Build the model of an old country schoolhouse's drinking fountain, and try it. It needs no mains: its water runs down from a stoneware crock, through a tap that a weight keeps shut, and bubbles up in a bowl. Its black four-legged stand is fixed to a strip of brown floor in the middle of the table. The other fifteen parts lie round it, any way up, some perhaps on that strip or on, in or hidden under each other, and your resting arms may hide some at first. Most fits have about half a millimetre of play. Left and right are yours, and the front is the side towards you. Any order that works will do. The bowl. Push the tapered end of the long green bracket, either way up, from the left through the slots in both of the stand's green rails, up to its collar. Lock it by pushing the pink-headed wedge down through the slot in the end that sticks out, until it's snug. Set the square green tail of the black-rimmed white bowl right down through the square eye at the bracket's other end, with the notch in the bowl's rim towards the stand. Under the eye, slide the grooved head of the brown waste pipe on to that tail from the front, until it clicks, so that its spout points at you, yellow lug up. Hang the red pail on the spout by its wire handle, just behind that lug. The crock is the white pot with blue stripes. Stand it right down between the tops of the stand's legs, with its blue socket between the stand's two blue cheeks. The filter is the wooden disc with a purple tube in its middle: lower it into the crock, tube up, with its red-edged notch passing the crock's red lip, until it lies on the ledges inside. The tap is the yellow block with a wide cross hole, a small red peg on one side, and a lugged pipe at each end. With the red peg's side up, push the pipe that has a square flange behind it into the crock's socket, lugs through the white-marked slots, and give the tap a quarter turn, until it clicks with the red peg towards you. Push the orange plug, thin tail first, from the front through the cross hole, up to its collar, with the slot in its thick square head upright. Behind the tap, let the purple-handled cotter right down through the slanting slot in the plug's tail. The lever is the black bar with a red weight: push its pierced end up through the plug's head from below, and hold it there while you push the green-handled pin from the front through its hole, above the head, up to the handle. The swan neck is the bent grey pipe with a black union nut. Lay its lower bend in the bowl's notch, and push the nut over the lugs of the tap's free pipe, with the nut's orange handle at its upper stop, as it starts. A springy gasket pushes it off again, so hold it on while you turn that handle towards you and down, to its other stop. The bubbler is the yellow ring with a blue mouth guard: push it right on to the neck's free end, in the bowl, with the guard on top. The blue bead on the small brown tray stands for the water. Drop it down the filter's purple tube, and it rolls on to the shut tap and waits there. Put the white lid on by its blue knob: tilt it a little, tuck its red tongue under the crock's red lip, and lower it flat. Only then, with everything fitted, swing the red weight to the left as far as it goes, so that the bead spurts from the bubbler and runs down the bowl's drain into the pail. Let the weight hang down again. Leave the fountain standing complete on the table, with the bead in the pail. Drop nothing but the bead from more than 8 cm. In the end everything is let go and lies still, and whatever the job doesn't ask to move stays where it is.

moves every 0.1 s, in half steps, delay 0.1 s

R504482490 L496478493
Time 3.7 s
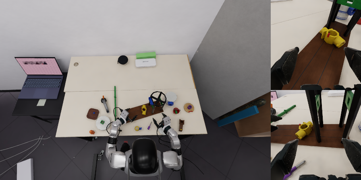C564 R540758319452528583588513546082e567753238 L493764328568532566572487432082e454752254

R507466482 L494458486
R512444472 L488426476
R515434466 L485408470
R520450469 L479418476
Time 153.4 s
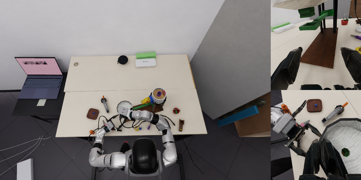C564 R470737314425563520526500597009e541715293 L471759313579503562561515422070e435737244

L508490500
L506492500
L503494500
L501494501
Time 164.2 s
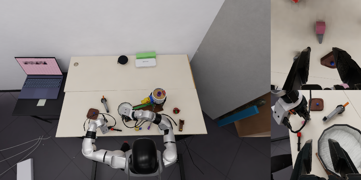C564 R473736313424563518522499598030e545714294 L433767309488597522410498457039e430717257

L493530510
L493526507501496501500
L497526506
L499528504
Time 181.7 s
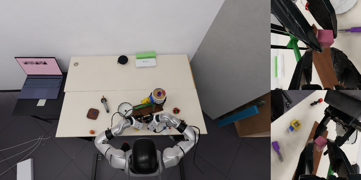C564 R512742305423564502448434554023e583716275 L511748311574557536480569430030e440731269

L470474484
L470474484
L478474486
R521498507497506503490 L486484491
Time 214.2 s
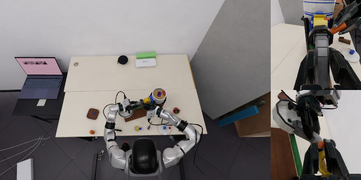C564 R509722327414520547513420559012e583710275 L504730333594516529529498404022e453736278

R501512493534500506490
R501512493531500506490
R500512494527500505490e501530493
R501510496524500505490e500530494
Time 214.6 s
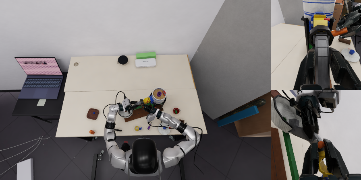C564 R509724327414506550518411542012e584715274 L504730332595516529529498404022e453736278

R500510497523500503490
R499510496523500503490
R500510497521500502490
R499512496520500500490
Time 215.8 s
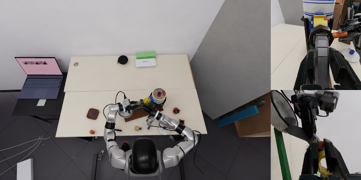C564 R509724326414491550524406524012e583720273 L504730332595516529529498404022e453736278

R499510499
R499508499
R500508500
R500508500
R500508500
R500508500
R499508499
R500508500
R500506500
R499506499
R499506499
R500506500494500497514
R500504500489500494514
R501502499490500496511
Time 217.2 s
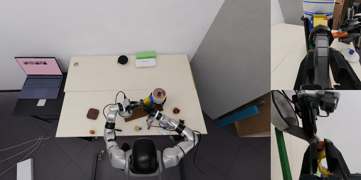C564 R509726326413495550521406526025e584720273 L504730332595516529529498404022e453736278

R503494500
R514494494
R524494490
R527494488
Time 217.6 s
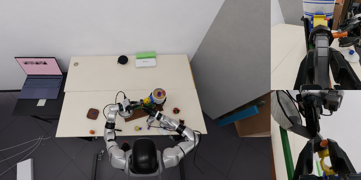C564 R511727325414497551520406528026e585719272 L504730332595515528529497404022e453736278

R520492486
R514490486
R510478487503498509500
R509472489504498510500 L500506500
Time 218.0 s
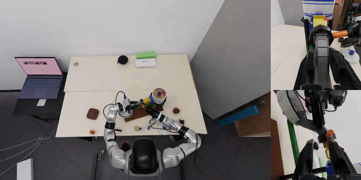C564 R515730323414501551517406531026e587717269 L504729332595515528529498404022e453736278

R510472490504498510500 L500506500
R510470490506498511500 L500504500
R506470494507500510500 L500504500
R501470499507500510500 L500504500
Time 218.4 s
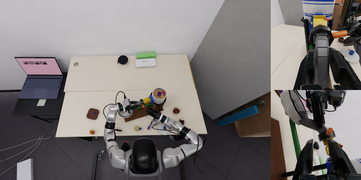C564 R517730322414501551517406531026e588716267 L504729332595515528529498404022e453736278

R497472500506500509500 L500504500
R499472501506500509500
R499472501506500509500
R499472501506500509500
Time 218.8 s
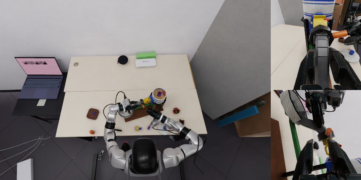C564 R517729322414500551518406530026e588716267 L504729332595515529529498404022e453736278

R497478500504500507500
R497484500
R499492501
R501496501
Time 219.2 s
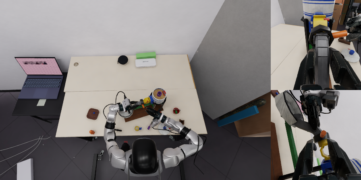C564 R517726322414497550521406529026e588716267 L504729332595515529529498404022e453736278

hold
hold
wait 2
L500500500500500500514
L500498500
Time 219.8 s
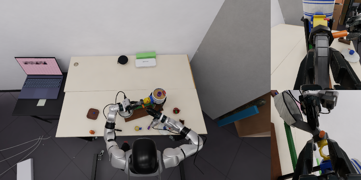C564 R517726322414496551521406529026e588716267 L504729332595515528529498404024e453736278

L499500499500500500518
L497500500499500501509
L497500500500500500505
hold
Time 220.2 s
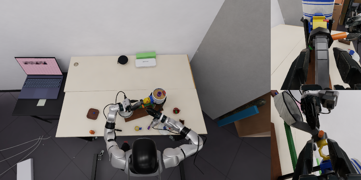C564 R517726322414496551521406529026e588716267 L504729332595515528529498404042e453736278

L486500497
L477498494
L469494491
L472490491
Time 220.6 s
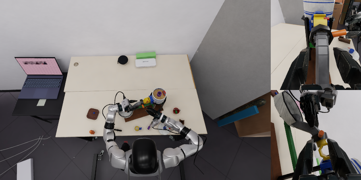C564 R517726322414496551521406529026e588716267 L501729332594516529529498404043e451736277

L475492491
L479492493
L486494494
L487494496
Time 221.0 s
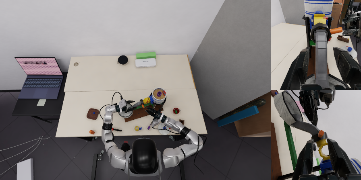C564 R517726322414496551521406529026e588716267 L498729331595516529529498404043e450735276

L486494494
L483494494
L483494494
L489494497
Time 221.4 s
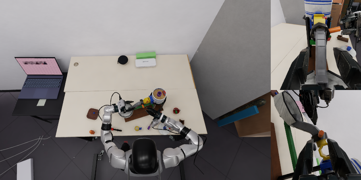C564 R517726322414496551521406529026e588716267 L495728330595516528529498404043e449735275

L493496499
L496498499
L497498500
L497498500
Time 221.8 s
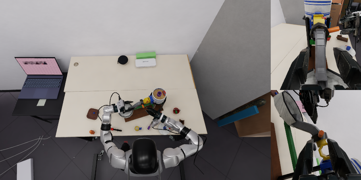C564 R517726322414496551521406529026e588716267 L495728330595515528529498404043e448735275

hold
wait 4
Re500528492
Re497558483
R499494501e490578479
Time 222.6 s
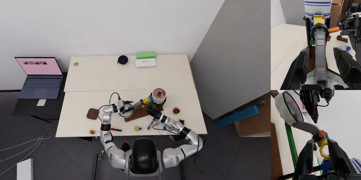C564 R516728321414497550521407531026e587721265 L495728330595515528529498404043e448735275

R501484504507500499500e483576480
R504490504e476580481
R506502503e468584478
R508506503e458586477
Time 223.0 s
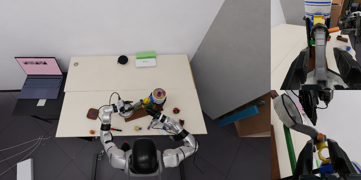C564 R515725321413495548521406528026e584732263 L495728330595515528529498404043e448735275

R513508504499506499500e451584478
R516508504499506499500e441580480
R513510504496506499500e439570484
R511510503496504499500
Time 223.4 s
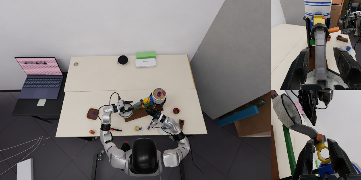C564 R516725322413495549521406527026e578742262 L495728330595515528529498404043e448735275

R507510501
R503510500
R500508500
R499504499
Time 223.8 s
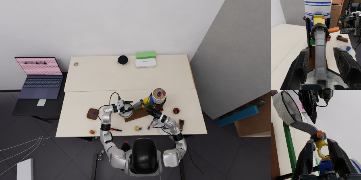C564 R517726322414496550521406528026e575746261 L495728330595515528529498404043e448735275

hold
hold
hold
hold
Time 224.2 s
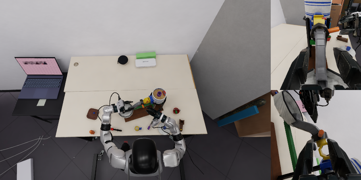C564 R517726322414497551520406529026e574747260 L495728330595515528529498404043e448735275

hold
R507502499496504504500 L500494494499500507500
R516504496491508508500 L503488489497502514500
R527506493484514515500 L504486479495504527500
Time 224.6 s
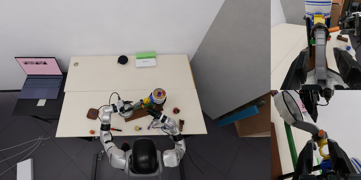C564 R518727322415497553522407531026e574747258 L494727329594518529529499404043e447733275

R535504490480518522500 L507490473494506534500
R541504491477520525500 L506500472494506540500
R541502491479522524500 L506508472492508541500
R538502491480520522500 L505516473492508544500
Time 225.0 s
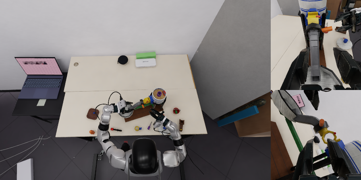C564 R525730320423495563537416539026e574749250 L495724324590537524525502403043e444726277

R538504491479520521500 L503518475494506545500
R535506490480518520500 L507524473494506545500
R534506492480518520500 L509528472495506544500
R531506492483516520500 L514536469494506542500e503458511
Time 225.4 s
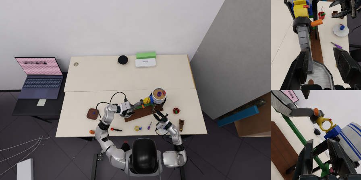C564 R532731318432496573551426544026e573750243 L497727319578560518518506402043e444718279

R530508490481516518500 L516542468494508542500e506462511
R527508490483514517500 L519548465493508538500
R524508490484512515500 L520552463493508535500
R524508490486512514500 L517550466493508532500
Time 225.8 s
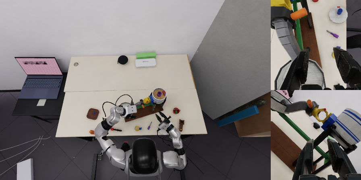C564 R537733317439498579562436546026e572750238 L500733313563577511510506401043e445713282

R524510490486512514500 L514546469494508531500
R520508492486512511500 L510546473495506527500
R518508493486510511500 L509544477497504525500
R510506493491506508500 L506542480498504524500
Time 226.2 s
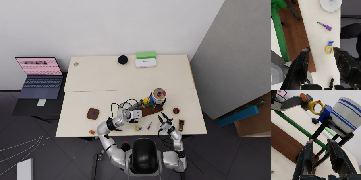C564 R541734316445501584569444546026e571750234 L502741306550586503503502400043e449712285

R504504496496502504500 L504540482501504524500
L503540483500504523500
L503538486501504521500
R496500499 L503536489501504521500
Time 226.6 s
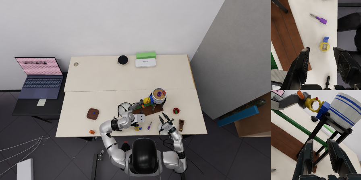C564 R542735315447501585571446545026e571750233 L503748302538592499498500400043e453712287

R496502499 L503536489503504520500e524494513
L503534492504504518500
L504532487500504517500
L506532492501504516500
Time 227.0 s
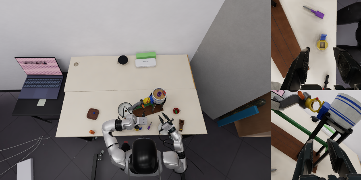C564 R542735315446501584571446546026e571750233 L504754299528596498494500400043e457712289

L504530493501504516500
L504528496501502516500
L504524499503502514500
Re509492497 L503518500503500509500
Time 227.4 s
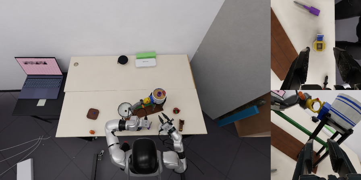C564 R541735315446501584571446546026e572750233 L505759297519598498490500400043e461713290

Re511492497 L503516500501500507500
L507514501503500506500
L507512501503500506500
L506512500503500506500
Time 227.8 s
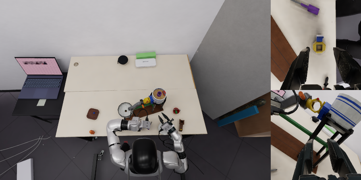C564 R541735315446501584571446546026e573749233 L506762296516599497489499401043e464713291

L506514500503500506500
L507512501501500507500
L504508504
L501502507
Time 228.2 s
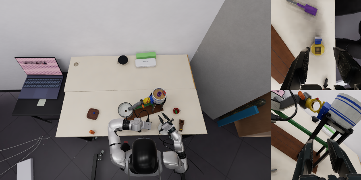C564 R541735315446501584571446546026e573749233 L506764295513599497488499401043e466713291

L501500507
L503500506
L501500507
L501498507
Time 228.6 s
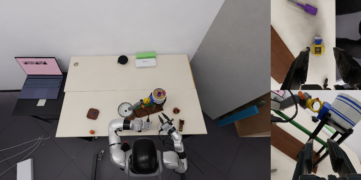C564 R541735315446501584571446546026e573749233 L506764295512599497488499401043e466713291

L501498504
hold
hold
hold
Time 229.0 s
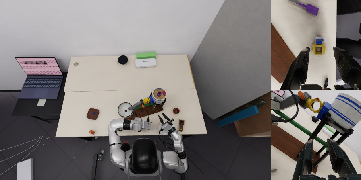C564 R541735315446501584571446546026e573749233 L506764296512599498489499401043e467713291

L503518500
L506534500500502500500
L506534503
L506528506
L506526506
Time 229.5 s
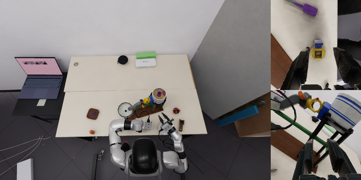C564 R541735315446501584571446546026e573749233 L507769295512599497488498401043e467716291

L504526504
L504522504e501496501
L501514504e500488503
L503514494
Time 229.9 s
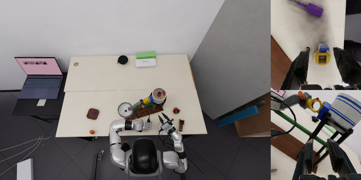C564 R541735315446501584571446546026e573749233 L508772297512599499488500401043e468717291

L501516496
L501518499
L501518499
L501512499
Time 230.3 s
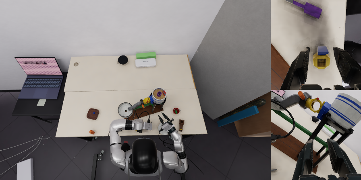C564 R541735315446501584571446546026e573749233 L508775296512599497488499401043e468717291

L501506499
L500502500501502499464e499490501
L500502500501502499464e500486503
L499502496499502499478
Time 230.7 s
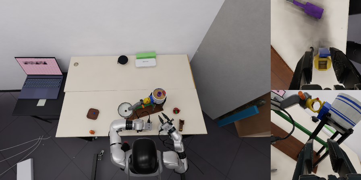C564 R541735315446501584571446546026e573749233 L508775297512599499487501401016e468717291

L499504496499500501492
L500504497499500501492
L500504497499500501492
L500502497
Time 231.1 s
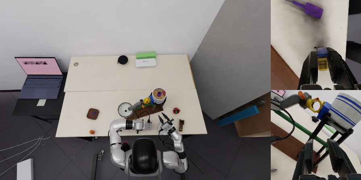C564 R541735315446501584571446546026e573749233 L508775297512599499487501401016e468716291

L500502497
L500502497
L500502497
L500502497
L500502497
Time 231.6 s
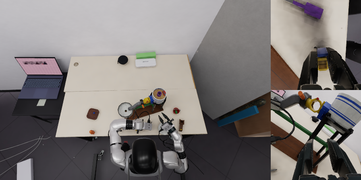C564 R541735315446501584571446546026e573749234 L508775297512599499487501401016e468715291

L500502497
L500502497
L500502497
R489492503503494500540 L500482497
R479486507503488500540 L500462497
R469478508504482499531 L489440500500500497490
R465478510504480499512 L480428503501500493490
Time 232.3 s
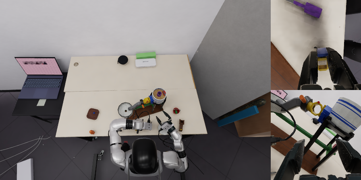C564 R538733316441499581568445549066e574749237 L508771297512599498488500401016e466712291

R466480508503482497500 L466426500502500490490
R470482507503482497500 L460428494500500489490e439430478
R476486504503486497500 L463438491502500490490e444436474
R479486504503488497500 L465440484497498486490
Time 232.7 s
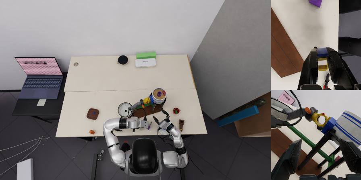C564 R533729317433498574561442554069e575749243 L500758298517599501490502400016e457703288

R479484504503488497500 L463442483493496482490
R480484505501488496500 L466440488495494480490
R477484505503486494500 L473434493495492474490
R473482504503484494500 L472428497496488470490
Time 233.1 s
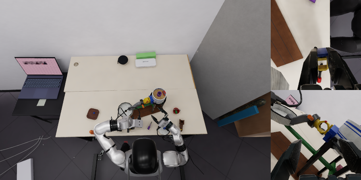C564 R529726318428498569556440557069e576748248 L493749294527596495495496400016e446696280

R480486503503488497500 L480444503499490476490
R475478503504484493500 L483444505499492473490
R466468502506478489500 L479438512498490469490
R466466502507478487500 L464426526499482462490
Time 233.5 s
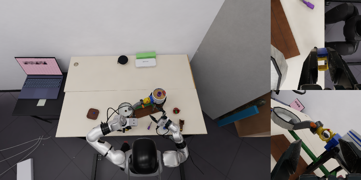C564 R524722318420499561546435560069e577746254 L488739294543590494504492400016e438694271

R475478503503484489500 L463428531499484462490
R487490501500492494500 L461436535502484462490
R494494503 L464444538505484465490
L466452539509484466490
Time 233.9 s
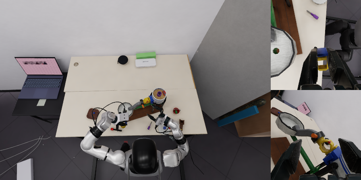C564 R521719318416502555539432563069e578744260 L481730299561579498512488401016e434695262

R501496504 L468454539510486468490
R501494504 L471460542513486468490
R501494504 L475462544513486465490
R501496501 L480466548517486463490
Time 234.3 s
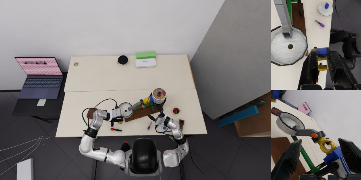C564 R521719318416503554539432563069e578743260 L476725305574567507519489402016e432696259

L485470551522486462490
Re507494499 L492476552523486461490
Re507494499 L498480552524486462490
L504486550523490466490
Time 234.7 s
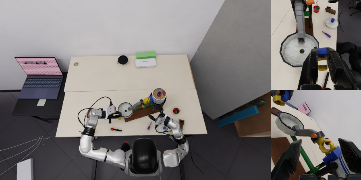C564 R521719318416502555539432562069e578743260 L474724313585550518524494403016e432699260

L507490547523492469490
L507494544522494471490
L505496542522494473490
L505500534519496479490
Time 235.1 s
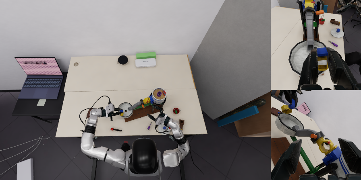C564 R521719318416502555539432562069e578743260 L476726319591534523525499403016e432703263

L504502527517496483490
L504504524514496486490
L505504523513498487490
L501498518510498490490
